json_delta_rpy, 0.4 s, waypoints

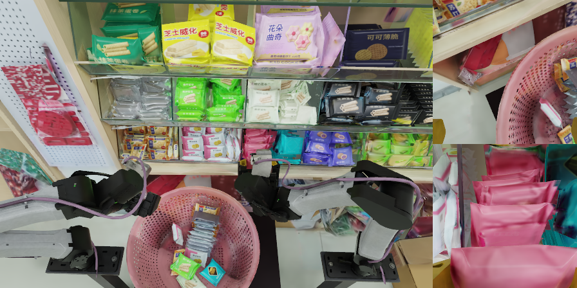R 274 -105 125, 96 0 -27, 2 -100 4, 68. L 150 237 150, 58 -25 -77, -41 -91 -2, 88. Camera -263 14 954, 59 1 -81, 2 -100 0

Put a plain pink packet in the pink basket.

{"right": {"position": {"x": -4.2, "y": -3.0, "z": 12.6}, "rotation": {"roll": 1.6, "pitch": -1.3, "yaw": -0.7}, "grip": 0.69}, "left": {"position": {"x": -1.3, "y": -2.1, "z": 3.6}, "rotation": {"roll": -0.8, "pitch": -0.1, "yaw": -1.0}}}
